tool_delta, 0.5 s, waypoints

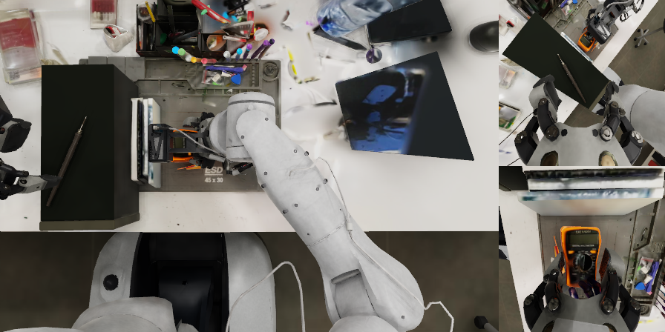R -109 815 83, -49 87 -1, -1 0 100, 69. L -312 591 39, 56 81 18, 62 -26 -74, 85. Camera 861, 1 100 4, 100 -1 0

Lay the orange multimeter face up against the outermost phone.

R503501503500500500481 L500500500500500500501
